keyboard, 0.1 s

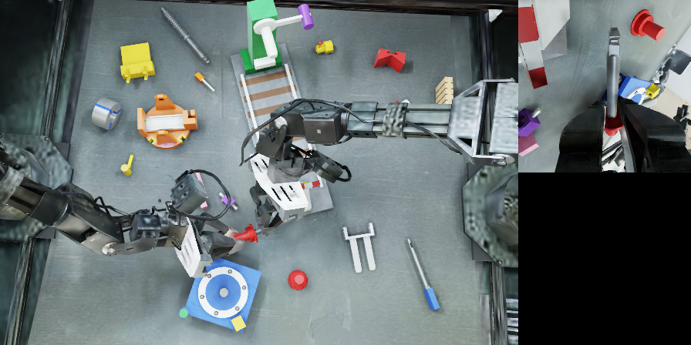R 13 876 123, -11 76 -64, 35 -58 -74, 10. L -33 875 102, 87 49 6, -37 57 74, 16. Camera 948, 1 97 25, 100 -1 0

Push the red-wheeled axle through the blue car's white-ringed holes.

R> w1 x10 L> r1 x16
